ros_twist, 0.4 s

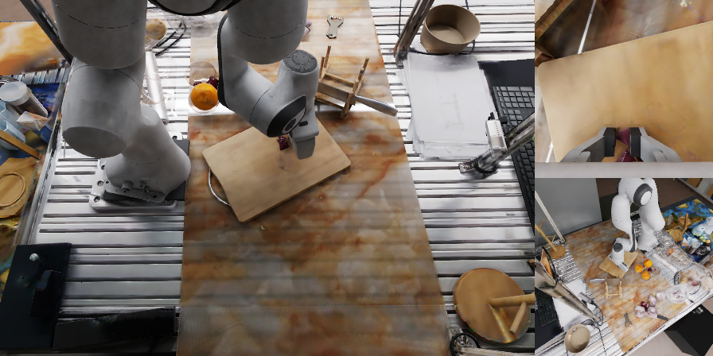R 98 -337 29, 0 1 -100, -95 -30 -1, 14. Camera -375 -280 827, 40 1 -92, 0 -100 -1

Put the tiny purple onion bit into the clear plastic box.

twist: {linear: {x: 0.028, y: 0.033, z: 0.113}, angular: {x: 0.00, y: 0.00, z: 0.00}}
gripper: {position: 0.013}
